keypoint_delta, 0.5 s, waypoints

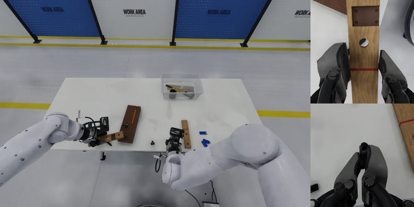R 99 735 265, 6 52 85, 97 16 -17, 10. L -277 686 237, 45 88 12, 27 -1 -96, 39. Camera 808, -1 83 56, 100 1 0

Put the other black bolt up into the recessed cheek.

R463542475493456519474448529 L501500500489499536510499462
